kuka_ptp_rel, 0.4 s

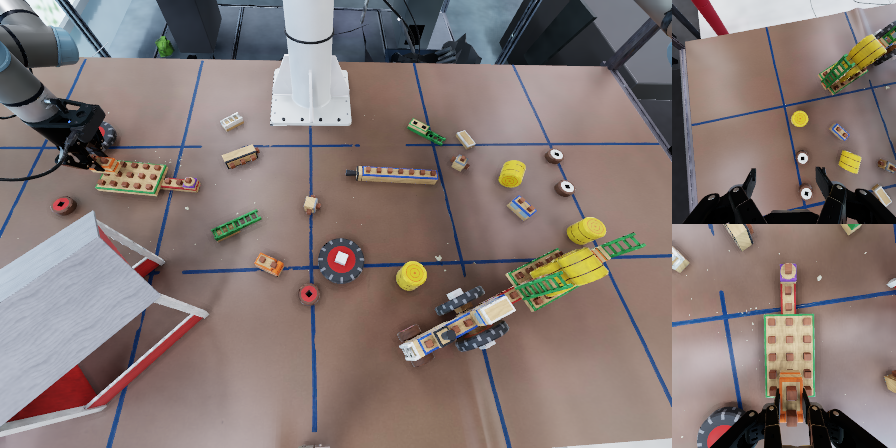R joints 42 -110 113 -56 117 -23, 317 -549 82, 0 0 -100, 99 -15 0, 32. L joints -91 -82 -101 -95 -135 7, 462 818 257, 11 1 -99, -21 -98 -3, 87. Camera 803 5 700, -42 7 -90, 6 100 5

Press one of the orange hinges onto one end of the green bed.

R: PTP_REL {A1 -0.43, A2 0.61, A3 -1.18, A4 0.73, A5 -0.26, A6 0.38}
R: GRIP(22.0)
